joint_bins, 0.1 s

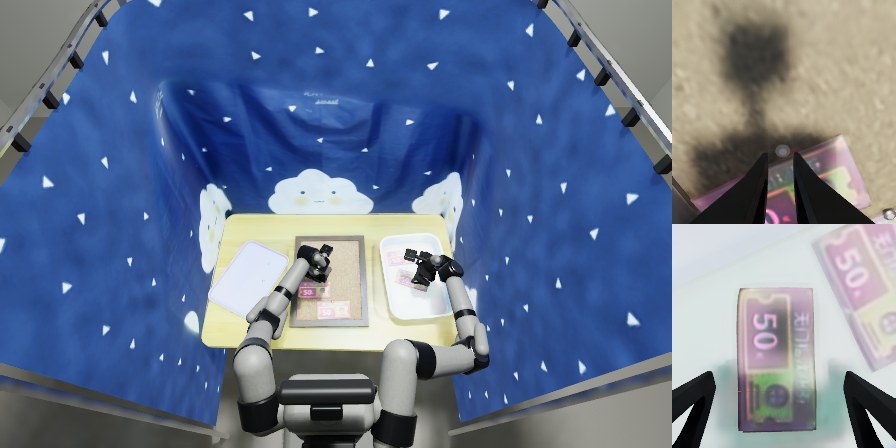R joints -21 52 -16 -87 -5 16 -73, 505 -337 68, 15 39 -91, 94 -35 0, 80. L joints -32 3 -30 -69 42 80 17, 511 47 35, 14 -6 -99, -45 -89 -1, 16. Camera -112 -25 1343, 56 0 -83, -2 -100 -1

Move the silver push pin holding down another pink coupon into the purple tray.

128 129 128 127 128 128 128 229 128 128 128 128 128 128 128 48
